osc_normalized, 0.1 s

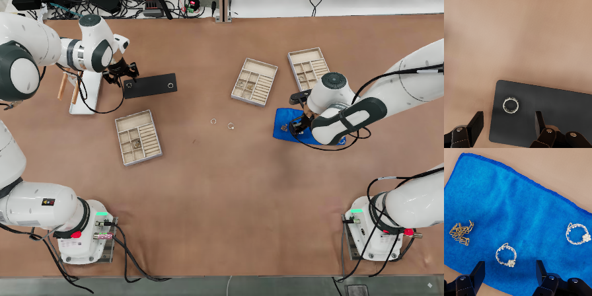R 339 -319 19, -2 -2 -100, 28 -96 1, 68. L 583 440 35, 1 0 -100, 31 -95 1, 68. Camera -113 14 1035, 35 1 -93, -1 -100 -1

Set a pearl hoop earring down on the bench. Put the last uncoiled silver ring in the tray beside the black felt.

[-0.001, -0.003, 0.001, 0.000, 0.000, 0.000, -0.53, 0.001, 0.002, 0.000, 0.000, 0.000, 0.000, -0.53]
